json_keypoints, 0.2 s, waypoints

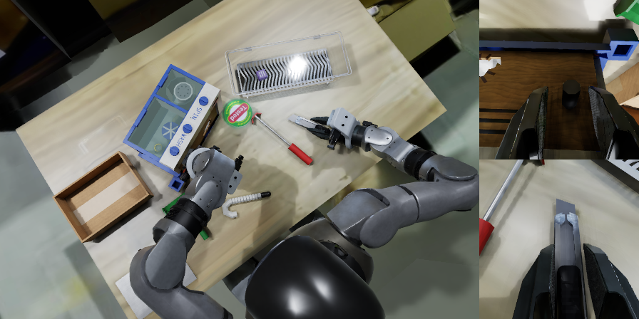R 154 -296 13, 84 24 -49, 28 -96 0, 21. L 302 -32 93, 42 7 -90, -21 98 -2, 31. Camera 149 -13 835, 10 -12 -99, -76 -65 0
{"right": {"points": [53.3, -324.2, 72.5, 148.0, -275.9, 13.3, 159.3, -315.2, 13.4]}, "left": {"points": [250.9, -40.5, 201.5, 296.6, -7.6, 92.6, 307.0, -57.0, 93.8]}}

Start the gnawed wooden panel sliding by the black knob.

{"right": {"points": [50.7, -321.7, 71.1, 147.3, -282.7, 10.6, 152.8, -301.9, 10.4]}, "left": {"points": [250.7, -40.6, 201.4, 296.3, -6.9, 92.5, 307.1, -57.7, 93.7]}}
